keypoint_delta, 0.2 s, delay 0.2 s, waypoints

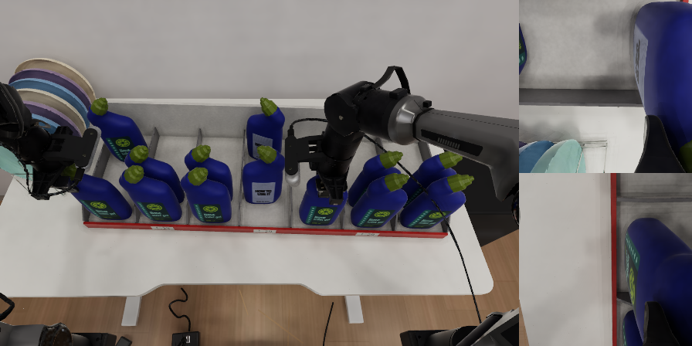R 132 536 290, 1 100 -1, 1 1 100, 35. L -366 540 303, 1 100 3, -1 3 -100, 36. Camera 725, 1 86 51, 100 -1 0

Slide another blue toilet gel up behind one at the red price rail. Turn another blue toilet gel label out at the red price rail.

R498500501502499484502499514 L500499499499501488500498517
